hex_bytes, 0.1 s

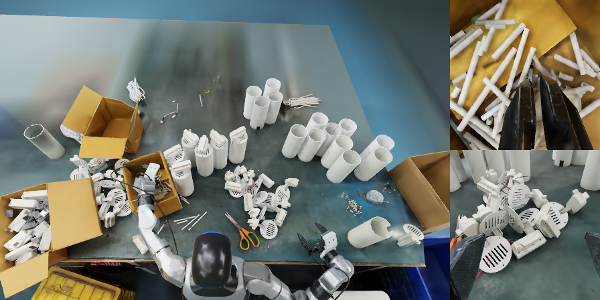R 350 942 242, -44 29 85, 89 6 44, 82. L -303 1069 495, 11 88 46, 96 1 -26, 5. Camera 1123, 2 84 54, 100 -3 0

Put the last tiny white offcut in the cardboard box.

800800800800800800000800800800800800800FEB
